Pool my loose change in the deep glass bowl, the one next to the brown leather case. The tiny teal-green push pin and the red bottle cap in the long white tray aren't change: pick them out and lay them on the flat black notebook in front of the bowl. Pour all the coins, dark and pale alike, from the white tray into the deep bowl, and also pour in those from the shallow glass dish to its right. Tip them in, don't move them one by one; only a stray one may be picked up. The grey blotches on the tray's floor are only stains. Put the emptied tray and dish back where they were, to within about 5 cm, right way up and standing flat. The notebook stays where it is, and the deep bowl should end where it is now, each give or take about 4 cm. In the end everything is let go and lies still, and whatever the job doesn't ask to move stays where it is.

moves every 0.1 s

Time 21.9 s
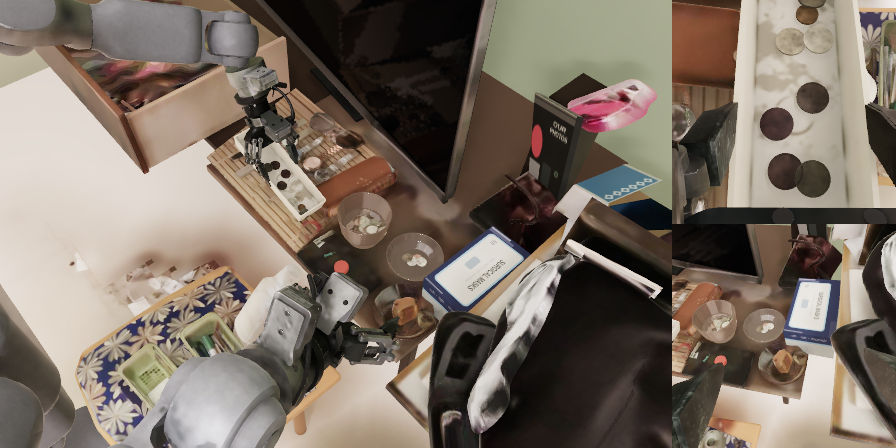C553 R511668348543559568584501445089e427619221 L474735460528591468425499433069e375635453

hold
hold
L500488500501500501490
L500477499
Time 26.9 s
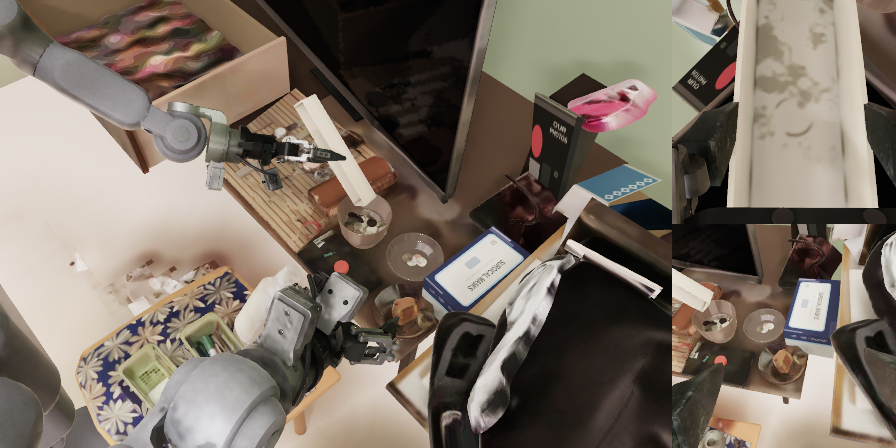C553 R511668348543559568584501445089e427619221 L503711450595529508472575560069e356641460

L484494502479492512490
L482502504479492513490
L481504505478492513490
L482502507478492512490
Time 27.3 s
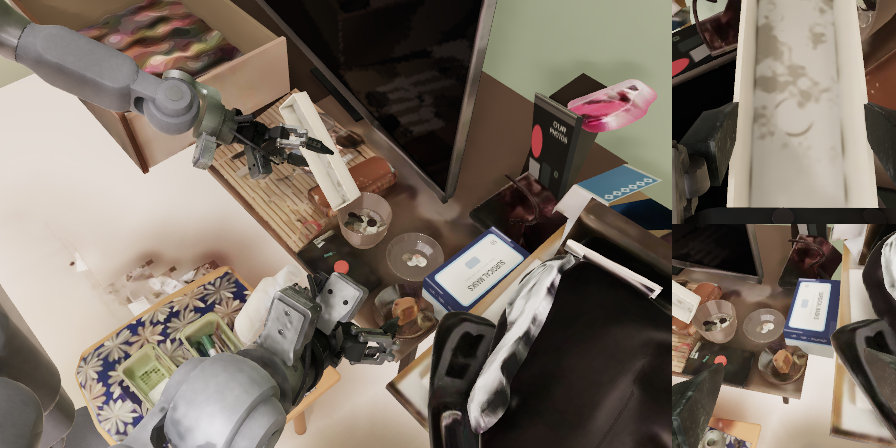C553 R511668348543559568584501445089e427619221 L494712451585553506448582524069e348637461

L482503510478491513490
L483503511479491513490
L483502511479491513490
L482504512479490513490
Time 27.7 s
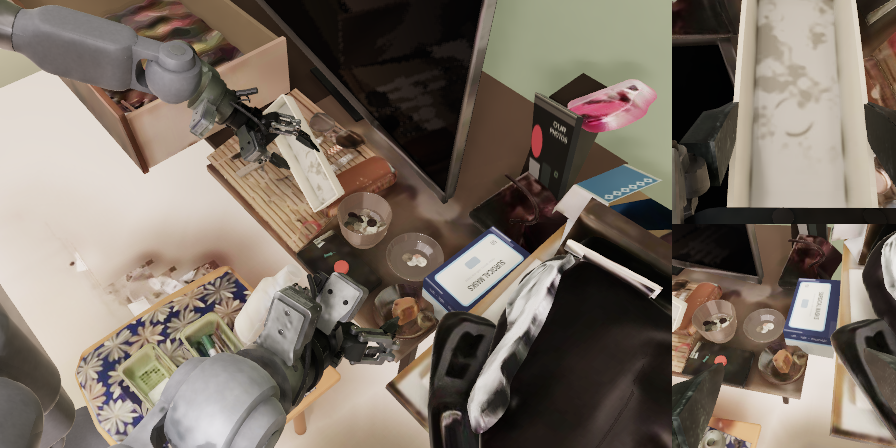C553 R511668348543559568584501445089e427619221 L486715454572569495430571490069e346637461

L482503512479490513490
L483508511479491513490
L485513512479491513490
L487524510478490513490
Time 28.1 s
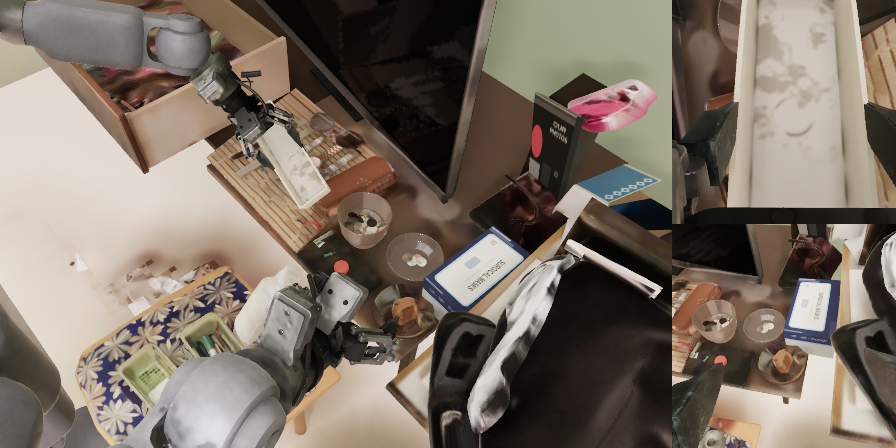C553 R511668348543559568584501445089e427619221 L479720457559578480422548460069e348640461

L489531509478490513490
L491542508478490514490
L493547508478490514490
L493552507479491514490
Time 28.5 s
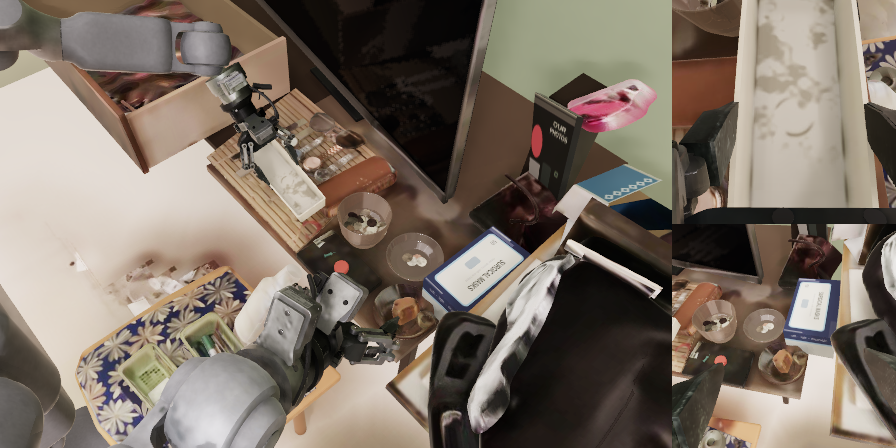C553 R511668348543559568584501445089e427619221 L475736458546579460422515440069e358650461

L493553508480491513490
L497545507488494508490
L499538508496496503490
L500522504
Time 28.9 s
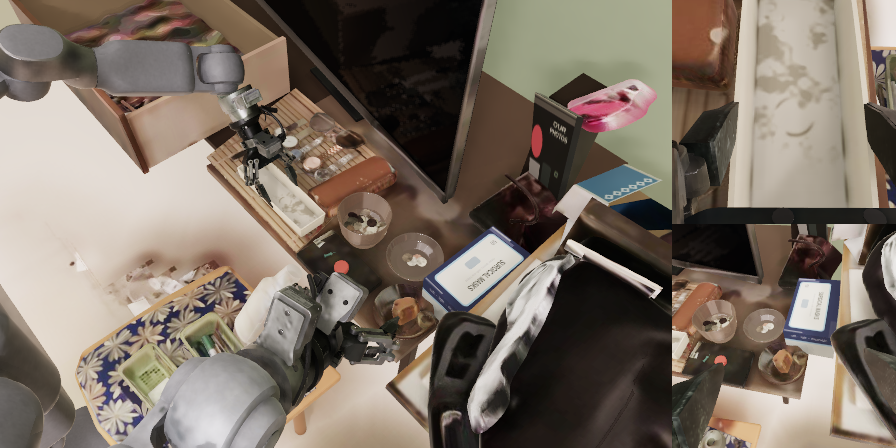C553 R511668348543559568584501445089e427619221 L473753460542577452426498433069e367662458

L500513500e507503497
L502504500e506498498
L500502501
hold
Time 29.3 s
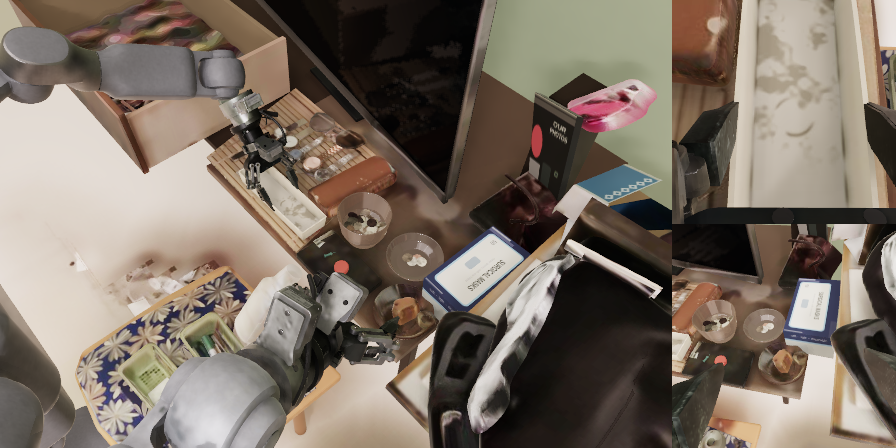C553 R511668348543559568584501445089e427619221 L474754460543576451426499433069e368663458

hold
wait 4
R502506508497497498495 L499501500500500501520
R503513515494494497495 L499501500500500501520
R506525529490488494485e541483522 L497492503500500500517
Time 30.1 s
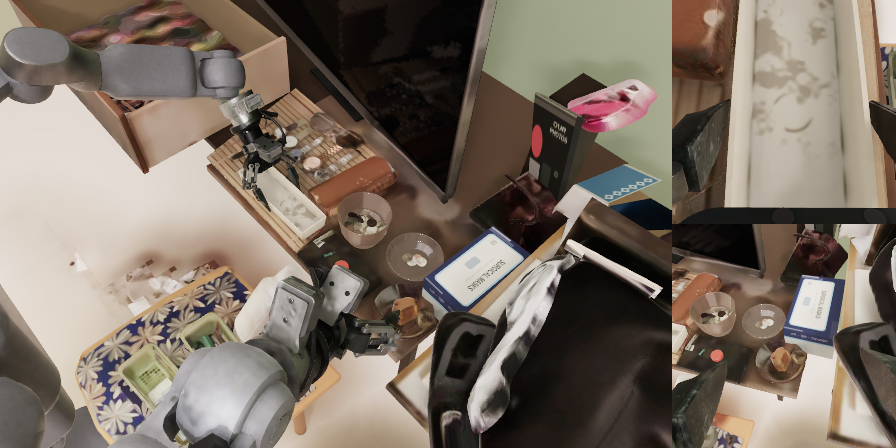C553 R512671353542561567587494451084e435619224 L473755460542577452426498433084e368662458

R509532539486484492487e555480533 L495482506500500499506
R508541544483483492479 L490465513
R508542548483482492485 L487454516499499499500
R508542549483482492479e555474562 L486444516495495494500
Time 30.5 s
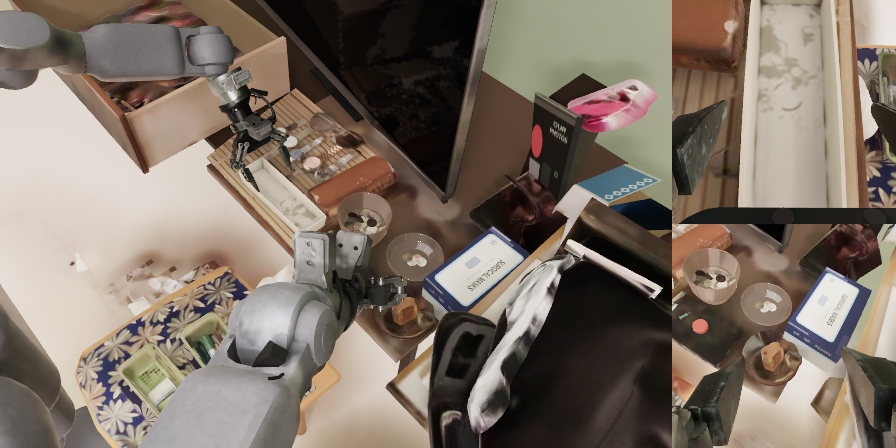C553 R516685370536571561593472477062e458614240 L468741466544576451427498432087e360656460

R508542549483482492485e538451579 L485442513492492491500
R508546545481481491480 L481443512491490490500e449482508
R508549543481481491486 L484441508491490488500e448484505
R509550542482482491483e522477593 L483445507491491489500
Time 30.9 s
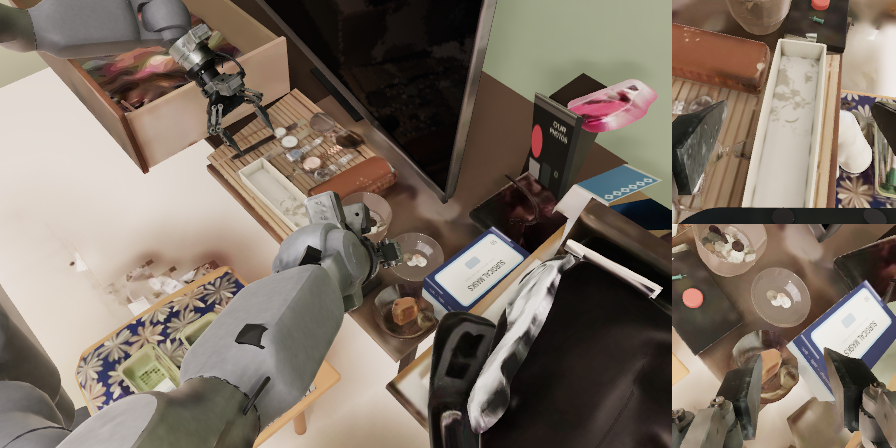C553 R520700386532579553591459506042e470600268 L462721472559564451436499423087e343650463

R508550541482482491489e516486594 L484448506491491490500
R508554536481482490489 L490460503493493492500
R508556535482482490493 L493472501496496494500
R505558530483483491500 L498486498498499497500
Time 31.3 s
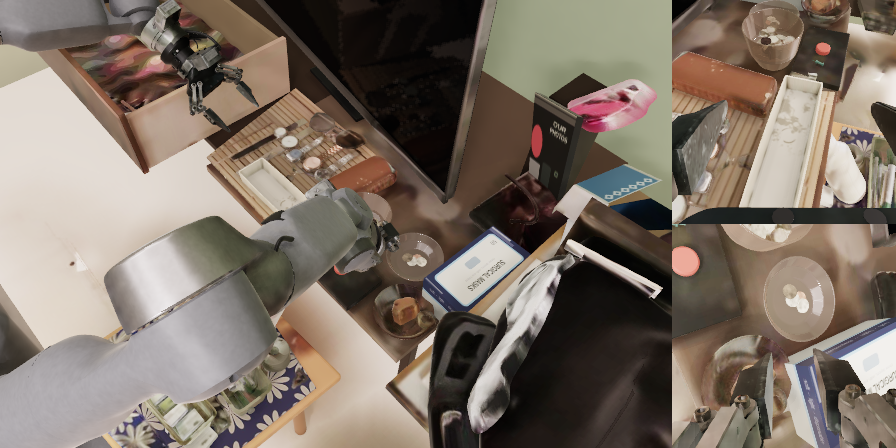C553 R524722402533586539576452543028e476599306 L456705474571551452445498417087e328649463

R504558525485484492500 L501493499
R502545517489488495500 L502497498
R501532511492493496500 L502497498
R502514506496497498500 L502497499
